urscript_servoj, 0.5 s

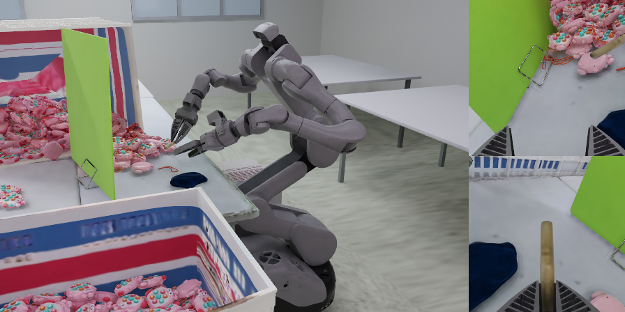R joints -96 -52 35 -158 30 -46 32, 382 -125 145, 56 58 -59, 81 -52 27, 12. L joints 94 43 -36 -153 -18 33 -44, 408 149 179, 62 -61 -49, -78 -50 -38, 74. Base. Camera 798 1737 760, -33 -88 -34, -94 35 0
servoj([-1.6772, -0.9098, 0.6157, -2.7602, 0.5263, -0.7980, 0.5573]) # right
rq_move(230) # right
servoj([1.6372, 0.7447, -0.6293, -2.6777, -0.3177, 0.5751, -0.7709]) # left
rq_move(98) # left
set_base([0.000, 0.000, 0.0000])

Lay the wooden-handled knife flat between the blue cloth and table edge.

servoj([-1.0911, -1.3929, 0.0836, -2.3693, 0.5895, -0.3442, 0.6875]) # right
rq_move(255) # right
servoj([1.1004, 1.2442, -0.2392, -2.3815, -0.4803, 0.4132, -0.9111]) # left
rq_move(135) # left
set_base([0.000, 0.000, 0.0001])
